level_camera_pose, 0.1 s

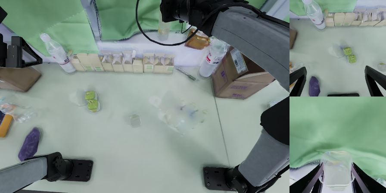R 80 263 502, -29 38 88, 95 1 31, 45. L -338 245 235, 4 88 47, 100 -2 -6, 98. Camera 548, -2 89 45, 100 2 0
R520566376471538588595501531045 L416561309504588547600498494098

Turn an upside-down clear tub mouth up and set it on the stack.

R520567376472539588595501531038 L416561309505588547600498494098
